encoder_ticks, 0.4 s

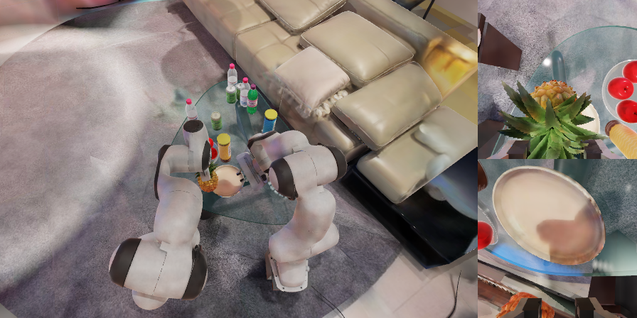R joints 15 10 0 -147 76 126 46, 366 -37 135, -16 77 -62, -81 -46 -37, 24. L joints 17 -36 -35 -153 -23 120 -57, 343 127 310, 0 0 -100, 98 19 0, 35. Camera -192 -14 1268, 51 -1 -86, -3 -100 0
2214,2161,2050,372,2909,3478,2569,24,2238,1633,1648,305,1782,3411,1399,35

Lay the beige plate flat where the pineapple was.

2272,2112,2090,318,2911,3708,2451,26,2238,1633,1648,305,1782,3411,1399,25
